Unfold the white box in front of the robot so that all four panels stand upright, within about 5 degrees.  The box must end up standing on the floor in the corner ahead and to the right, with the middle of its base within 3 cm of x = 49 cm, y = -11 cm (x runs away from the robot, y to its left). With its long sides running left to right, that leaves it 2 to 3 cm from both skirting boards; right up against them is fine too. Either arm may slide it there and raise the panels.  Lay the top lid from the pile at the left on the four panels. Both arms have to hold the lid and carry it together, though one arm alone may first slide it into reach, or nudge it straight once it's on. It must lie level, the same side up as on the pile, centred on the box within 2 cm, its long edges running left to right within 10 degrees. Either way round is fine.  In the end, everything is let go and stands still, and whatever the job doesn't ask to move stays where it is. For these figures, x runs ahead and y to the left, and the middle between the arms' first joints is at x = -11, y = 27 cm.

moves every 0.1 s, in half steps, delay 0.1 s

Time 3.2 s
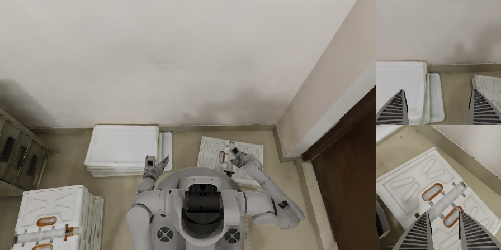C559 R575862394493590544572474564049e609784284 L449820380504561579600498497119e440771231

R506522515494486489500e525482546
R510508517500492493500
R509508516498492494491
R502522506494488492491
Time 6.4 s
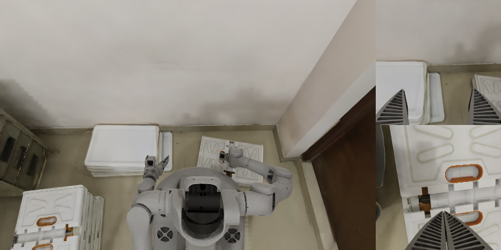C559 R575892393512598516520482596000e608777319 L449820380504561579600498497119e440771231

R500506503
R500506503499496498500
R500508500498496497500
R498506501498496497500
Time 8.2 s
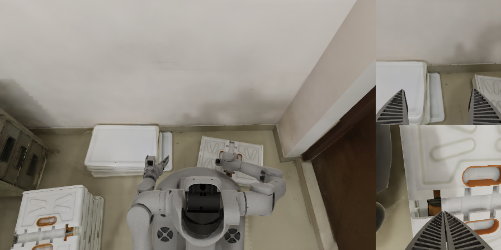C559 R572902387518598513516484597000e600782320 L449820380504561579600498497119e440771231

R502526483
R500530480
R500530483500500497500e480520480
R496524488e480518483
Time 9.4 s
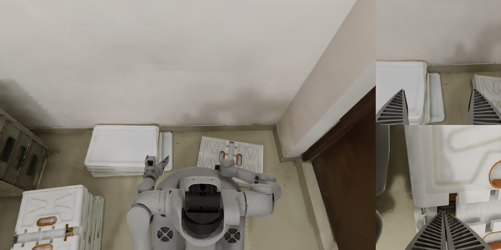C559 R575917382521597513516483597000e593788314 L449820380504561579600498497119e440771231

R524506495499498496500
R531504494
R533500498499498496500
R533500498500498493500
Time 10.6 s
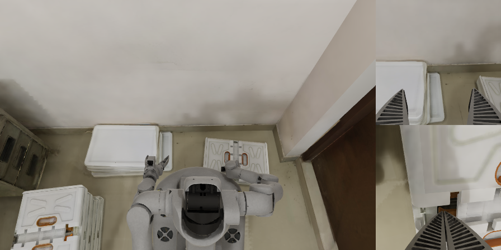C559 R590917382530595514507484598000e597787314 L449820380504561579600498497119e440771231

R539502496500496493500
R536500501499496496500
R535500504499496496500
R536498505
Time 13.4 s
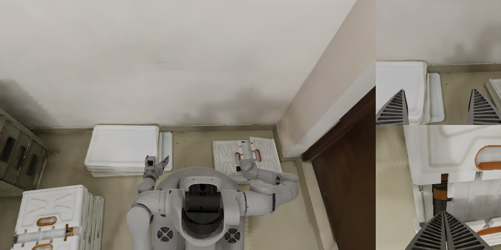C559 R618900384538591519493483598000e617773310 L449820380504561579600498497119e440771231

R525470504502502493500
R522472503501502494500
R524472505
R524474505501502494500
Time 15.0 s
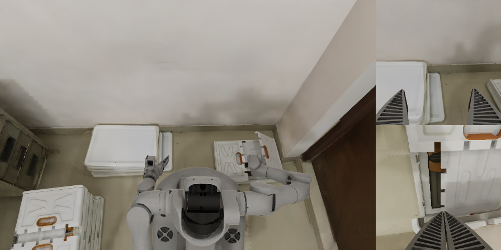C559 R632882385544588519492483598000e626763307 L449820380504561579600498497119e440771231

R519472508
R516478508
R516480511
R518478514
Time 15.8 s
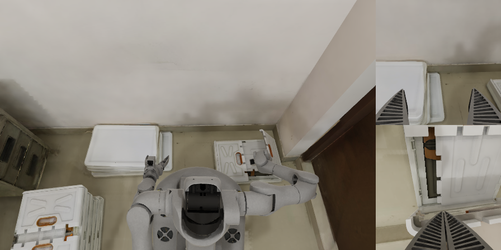C559 R639875388544588519492483598000e630757306 L449820380504561579600498497119e440771231

R518480514
R521482514
R524482515
R526480515
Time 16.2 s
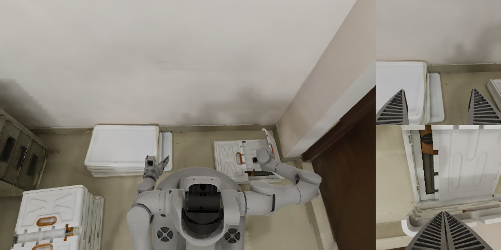C559 R643872390544588519492483598000e631755306 L449820380504561579600498497119e440771231

R528480514
R529480516
R528480517
R522484516e501500494
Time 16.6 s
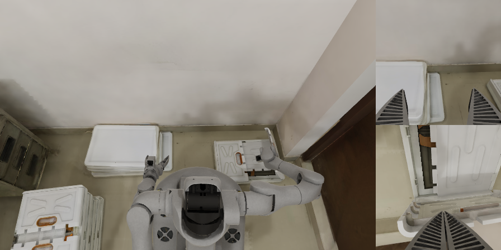C559 R648869391544588519492483598000e632753305 L449820380504561579600498497119e440771231

R522484516e501500494
R528496497
R530492500
R530488507
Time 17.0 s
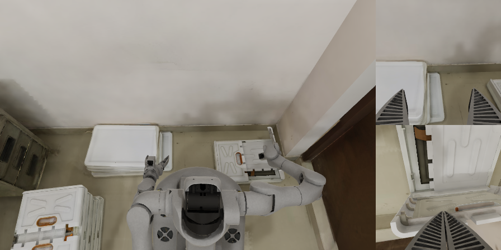C559 R653867393544588519492483598000e633752305 L449820380504561579600498497119e440771231

R528486514
R529484516
R521488514
R522490513
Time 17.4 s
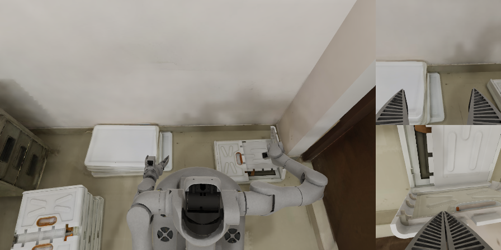C559 R658865394544588519492483598000e634751304 L449820380504561579600498497119e440771231

R526490511
R530490510
R529492508
R529494508
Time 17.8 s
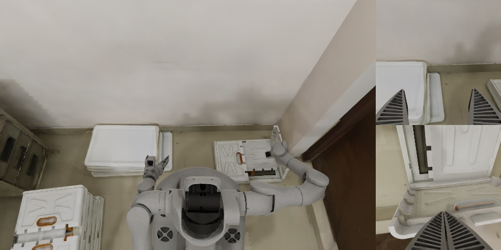C559 R663864395544588519492483598000e634750304 L449820380504561579600498497119e440771231

R528494507
R525496506
R522496506e500506493
R519496506e498508494
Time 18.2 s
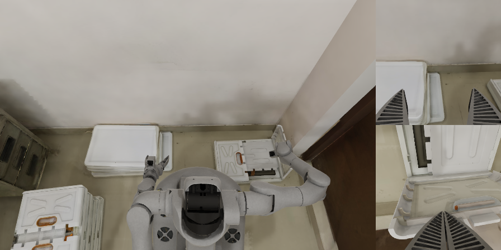C559 R669861398544587521492481598000e634749304 L449820380504561579600498497119e440771231

R521510484
R518504491
R514498502
R502498503
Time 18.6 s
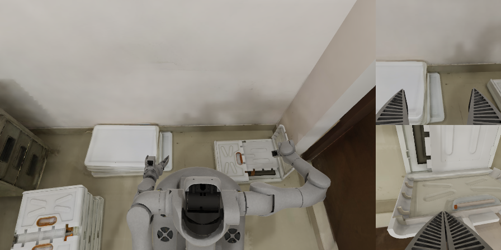C559 R672863396544588519492483598000e634750303 L449820380504561579600498497119e440771231

R491498504
R485498504
R487498502
R488498501
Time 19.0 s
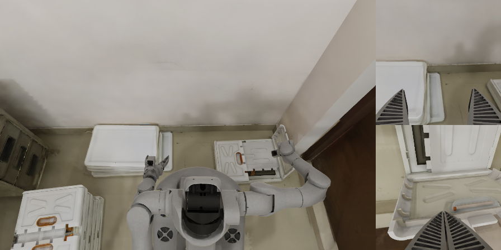C559 R670863396544588519492483598000e634750303 L449820380504561579600498497119e440771231

R490498500
R492498499
R493498500
R494498499
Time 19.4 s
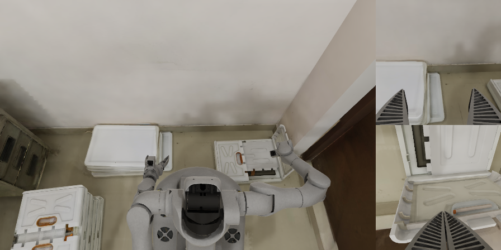C559 R669863396544588519492483598000e634750303 L449820380504561579600498497119e440771231

R493498500
R493498500e495512494
R493498500e495514494
R490514483
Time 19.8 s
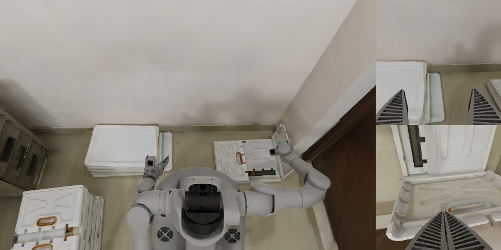C559 R668861398544587520492481598000e634750303 L449820380504561579600498497119e440771231

R487508490
R488500501
R491498502
R494498502
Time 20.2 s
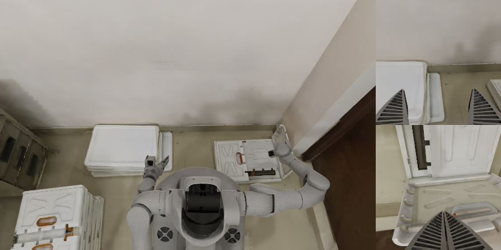C559 R666863396544588519492483598000e634752302 L449820380504561579600498497119e440771231

hold
hold
hold
hold
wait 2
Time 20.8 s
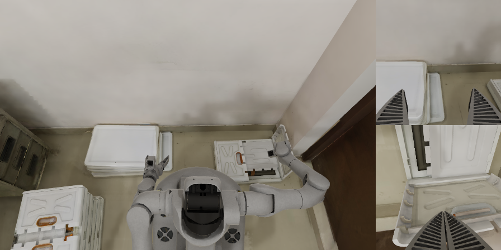C559 R665862396544588519492482598000e634752302 L449820380504561579600498497119e440771231

R500502503e500502500
R498512507500496503500e498506501
R496524511499492506500e494512502
R489538516500490510500e492518503
R482552513500488513500e488524504
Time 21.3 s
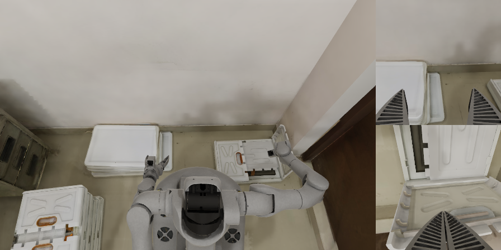C559 R664865398541589521489482598000e633753303 L449820380504561579600498497119e440771231

R474562512499486516500e486528505
R466572505497484520500e484532505
R456576501499484526500e480536503
R446578491502484529500e477538500
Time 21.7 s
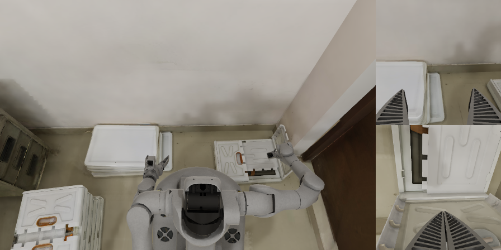C559 R660876401528593525481480596000e630759304 L449820380504561579600498497119e440771231

R438582474500486530500e476538498
R430580463500490533500e473540498
R423570461502492536500e472540496
R417562450502494539500e472538493
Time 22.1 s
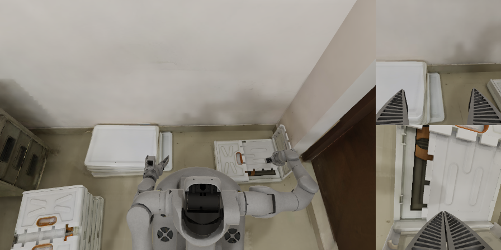C559 R646892397503596528478473594000e624767303 L449820380504561579600498497119e440771231

R414550445503496540500e472536493
R415538447506500538500e473534490
R419526446506502535500e475530486
R425520444504502532500e477526490
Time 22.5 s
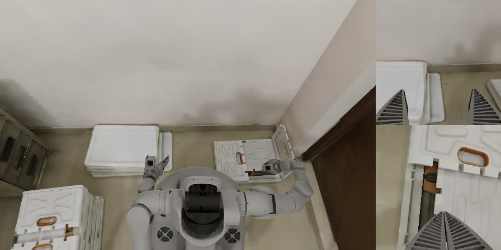C559 R633899388480593531484465592000e620773302 L449820380504561579600498497119e440771231

R436510451504504529500e480522493
R446500465504506525500e482518493
R460500473503504518500e488512494
R474500485503502510500e493508498
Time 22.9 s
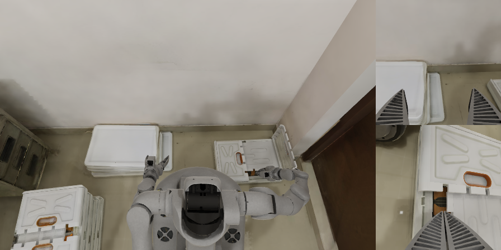C559 R621900380465587534492461592000e616777300 L449820380504561579600498497119e440771231

R489498496e497502500
R497498500
hold
R497496502
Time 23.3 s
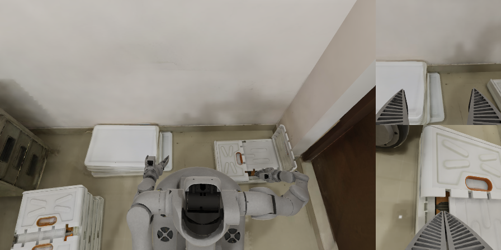C559 R620901378463586535494460592000e615778299 L449820380504561579600498497119e440771231

R495496504
R497496502
hold
hold
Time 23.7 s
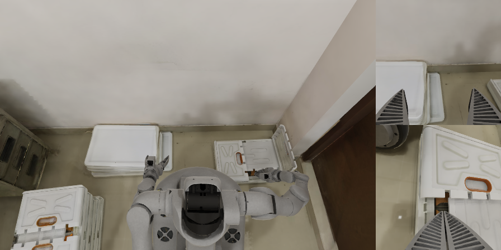C559 R619900378463586535494460592000e616778299 L449820380504561579600498497119e440771231

hold
hold
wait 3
R495512504500502497500
R490522507501504494500
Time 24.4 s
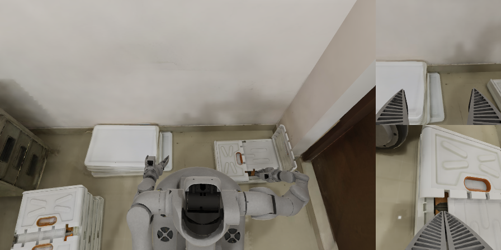C559 R619900378463586535494460591000e616778298 L449820380504561579600498497119e440771231

R492526509501504492500
R493526510501506492500
R496522508502504493500
R495522506502504493500
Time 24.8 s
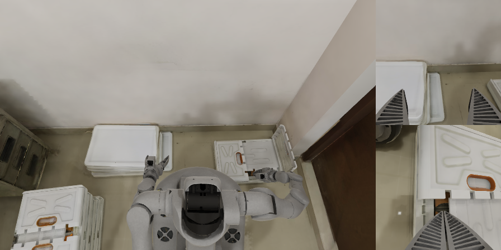C559 R617906380469587537495459591000e615779294 L449820380504561579600498497119e440771231

R494524509501504492500
R493526510501504492500
R492526513503504490500
R493522510502504493500
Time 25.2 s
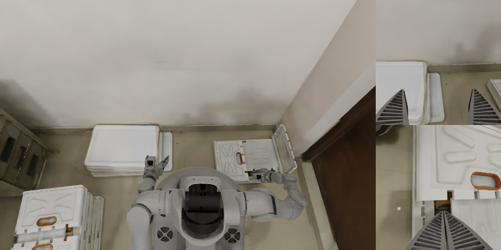C559 R616910382474589539495459591000e614780292 L449820380504561579600498497119e440771231

R493520510502504493500
R492522513501504492500
R488526514501504492500
R492518509
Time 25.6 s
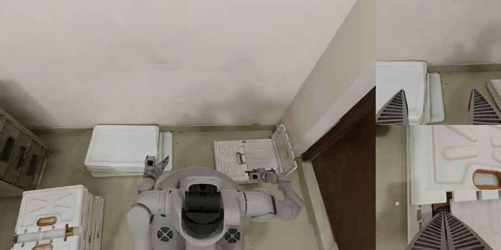C559 R614915384480589540496458591000e612782292 L449820380504561579600498497119e440771231

R494504519
R502498529
R501498532
R497498530
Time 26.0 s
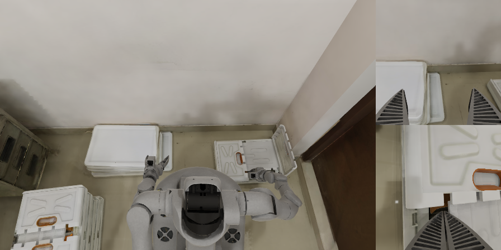C559 R614916387482589541496458591000e609784294 L449820380504561579600498497119e440771231

R497498522
R497500502498498501500
R498500487498496504500
R498500481
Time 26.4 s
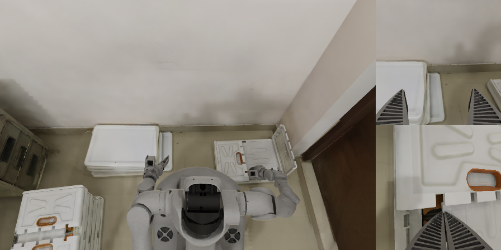C559 R613917388480589540496458591000e608784297 L449820380504561579600498497119e440771231

R500498487500498503500
R498500487
R500500487500500503500
R499498488500498503500
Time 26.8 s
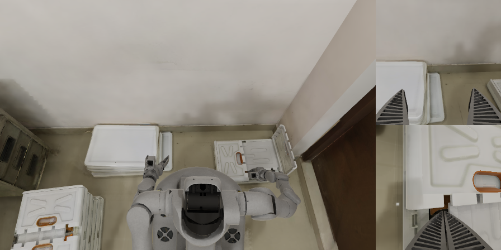C559 R612916386478589540496459591000e609784296 L449820380504561579600498497119e440771231

R500498490
R503500490500500503500
R498500491
R498498494500500503500
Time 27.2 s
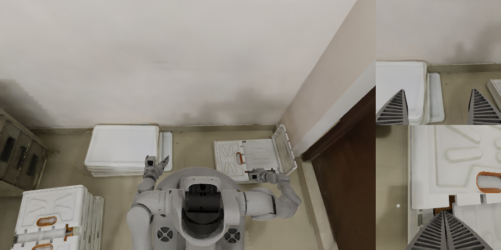C559 R613916384477589539496459591000e609784295 L449820380504561579600498497119e440771231

R498498494
R502500493498498501500
R500502493
R496502498
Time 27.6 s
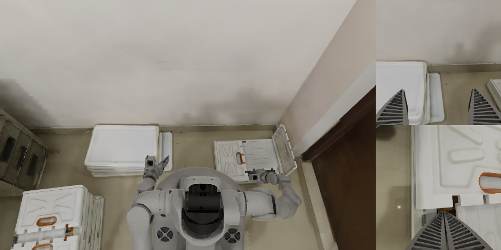C559 R613917382476589538496459591000e609784295 L449820380504561579600498497119e440771231

R493504498
R493506498
R494506495
R498506494
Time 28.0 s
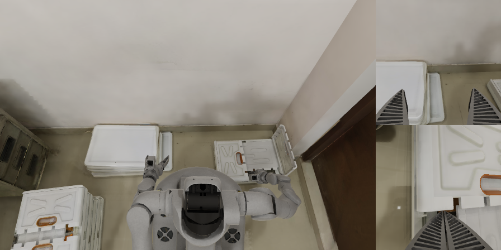C559 R611917382475589538496459591000e609784295 L449820380504561579600498497119e440771231

R499504496
R500504497
R500504497
hold
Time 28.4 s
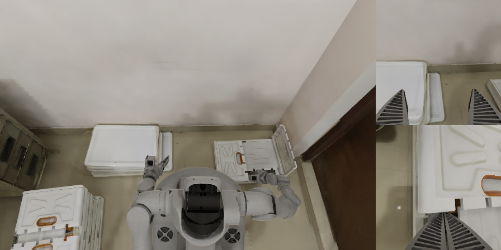C559 R611917381475589539496459591000e609784295 L449820380504561579600498497119e440771231

R503502498
R503502498
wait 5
R503498510500502497500
R505496524502502496500
R506492531502504496500
R506490538504504495500
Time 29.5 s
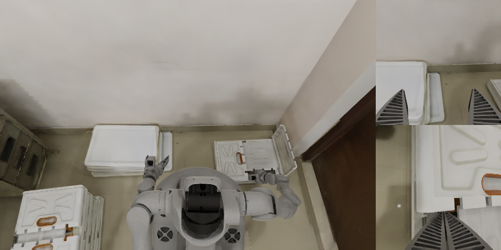C559 R612918383478590539495459591000e609784295 L449820380504561579600498497119e440771231

R503488540504504495500
R501490532
R498492531
R500494533
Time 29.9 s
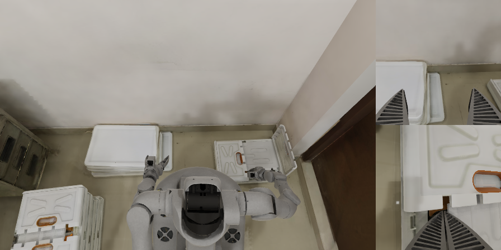C559 R613917388481590540496458591000e608784296 L449820380504561579600498497119e440771231

R496494528
R492494526
R494496505
R493498488500498503500
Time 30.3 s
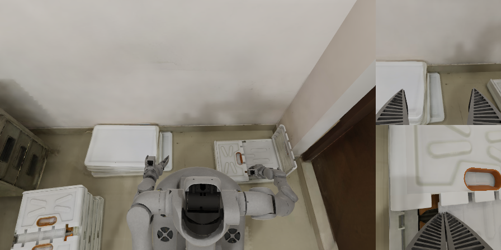C559 R613917392481590540496458591000e607785299 L449820380504561579600498497119e440771231

R496500475499498506500
R496496475500498507500
R497498472498498507500
R497498472498498507500
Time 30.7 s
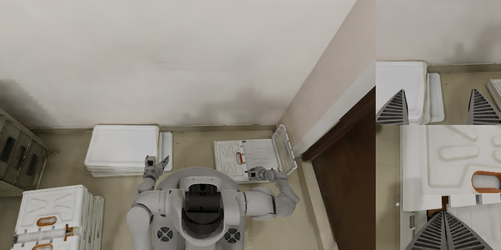C559 R612917386478589539496459591000e608785297 L449820380504561579600498497119e440771231

R498498481
R490500483
R480504483501500504500
R484502489
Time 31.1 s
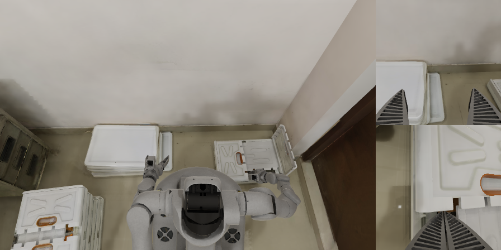C559 R611918382475589538496460591000e609784296 L449820380504561579600498497119e440771231

R482492499502498506500
R473486500500496510500
R475476504500496513500
R476470508501494514500
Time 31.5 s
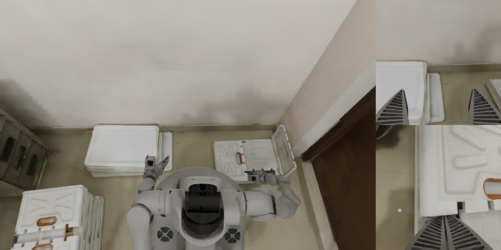C559 R608916380470588537496460592000e609784295 L449820380504561579600498497119e440771231

R483476508502496509500
R486474511502496509500
R483468508501496512500
R484466509500496513500
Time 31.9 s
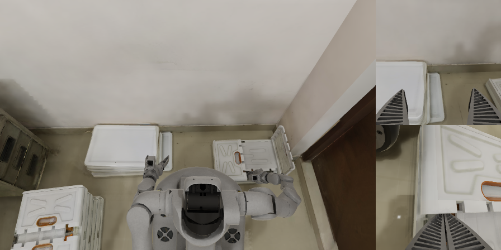C559 R605912380464586536496460591000e609783298 L449820380504561579600498497119e440771231

R482466509501496512500
R480466510501496512500
R482464509501494512500e502496516
R484466509502496509500
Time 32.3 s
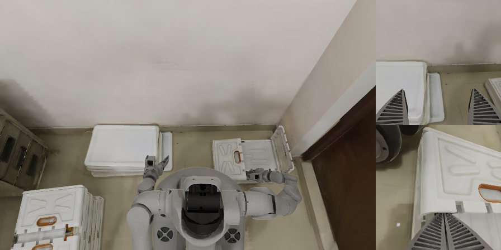C559 R603907380457583535496460592000e610782300 L449820380504561579600498497119e440771231

R485464514502498506500
R486466508e523488468
R490468503
R486472495
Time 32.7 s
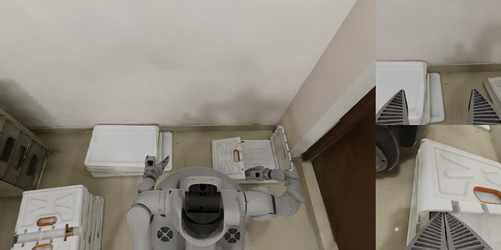C559 R601901382455582535496459591000e613780297 L449820380504561579600498497119e440771231

R488474494
R488474497
R486472498
R484470499
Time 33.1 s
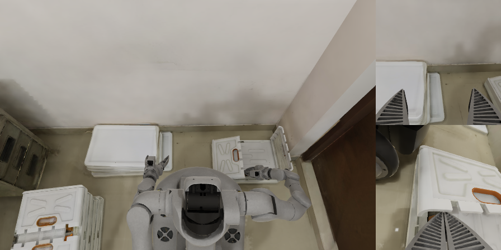C559 R599896382455582535496459591000e618777291 L449820380504561579600498497119e440771231

R484472499
R486472501
R486472501
R484472505
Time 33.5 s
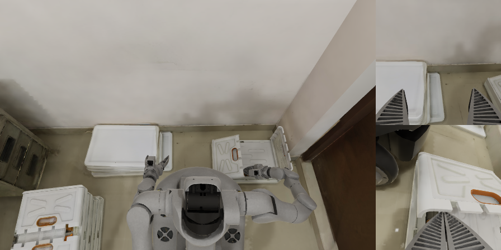C559 R596890382455582535496459591000e622773287 L449820380504561579600498497119e440771231

R482472506
R479472508
R480472510
R480472510
